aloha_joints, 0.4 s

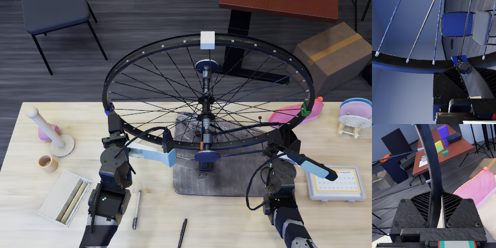R joints 2 84 41 43 19 23, 463 -285 260, 96 -28 1, -25 -88 -40, 18. L joints -12 71 65 0 -24 88, 436 231 370, 97 21 -10, -10 -1 -100, 28. Camera 7 1 1117, 48 3 -88, 2 -100 -3
[-0.208, 1.243, 1.131, 0.009, -0.416, 1.528, 0.29, 0.038, 1.466, 0.720, 0.747, 0.329, 0.409, 0.19]

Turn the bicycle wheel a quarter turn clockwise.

[-0.191, 1.373, 1.527, -0.586, -0.347, 1.474, 0.23, 0.041, 1.456, 0.712, 0.755, 0.341, 0.404, 0.14]
